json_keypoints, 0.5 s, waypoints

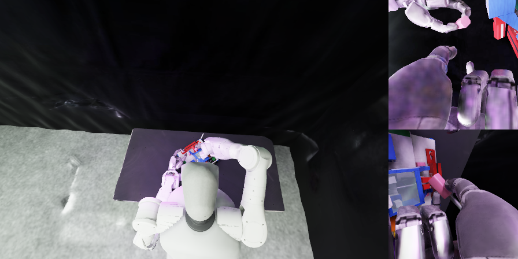R 492 31 174, 13 75 -65, -19 66 73, 16, tips -36 -83 196, -34 -105 195, -18 -75 99, 1 -78 91, 19 -87 80. L 443 117 166, 68 -74 4, 67 59 -44, 30, tips -44 77 197, -42 115 198, -17 75 101, 3 76 93, 21 82 84. Camera -86 36 1324, 53 2 -85, 8 -100 2
{"right": {"points": [476.4, -58.8, 251.7, 495.7, 19.4, 160.9, 488.9, 43.0, 186.8], "thumb": [-36.1, -83.0, 195.9], "index": [-33.5, -104.6, 194.7], "middle": [-17.6, -74.7, 98.9], "ring": [1.1, -78.3, 90.5], "little": [19.3, -86.8, 80.1]}, "left": {"points": [362.4, 205.0, 161.1, 460.5, 131.6, 155.0, 426.5, 101.6, 177.1], "thumb": [-44.1, 76.7, 196.8], "index": [-42.2, 114.7, 197.5], "middle": [-16.6, 74.8, 100.8], "ring": [2.8, 75.5, 92.7], "little": [20.6, 82.5, 84.1]}}

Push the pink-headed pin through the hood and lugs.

{"right": {"points": [469.7, -43.4, 248.4, 491.0, 39.0, 162.5, 486.3, 58.1, 184.9], "thumb": [-36.1, -83.0, 196.0]}, "left": {"points": [362.2, 204.5, 161.3, 461.2, 132.0, 154.9, 425.6, 100.6, 178.0], "thumb": [-44.0, 77.1, 196.6], "index": [-42.0, 114.2, 197.4]}}
